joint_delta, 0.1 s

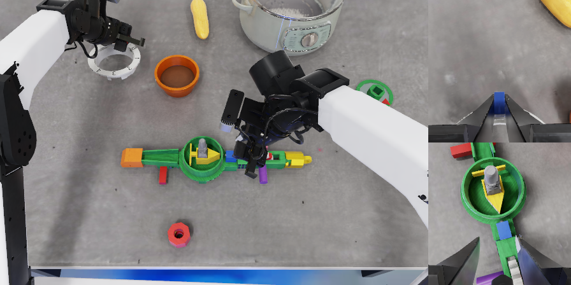R joints 33 101 79 -48 -17 -41, 312 -49 102, 8 40 -91, 97 -24 -2, 34. L joints -6 134 116 -33 11 12, 600 215 77, 57 -25 -78, -37 -93 2, 9. Camera 4 -1 706, 46 0 -89, 3 -100 2

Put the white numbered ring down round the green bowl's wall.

R477442460492536583499 L489444413532423403491
